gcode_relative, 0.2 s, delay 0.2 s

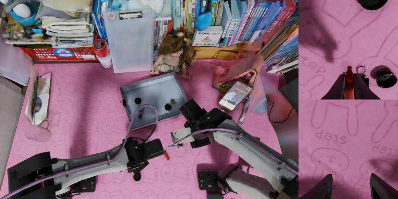R 171 -194 83, 0 -1 -100, 97 23 0, 44. L 88 49 49, 0 3 -100, -80 -60 -2, 10. Camera 48 -6 822, 37 -1 -93, -2 -100 0

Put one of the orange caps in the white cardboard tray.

T1 G91 G1 X0.0 Y0.0 Z0.0 A0.0 B0.0 C0.0 S44.9
T2 G91 G1 X0.0 Y0.0 Z0.0 A0.0 B0.0 C0.0 S0.0
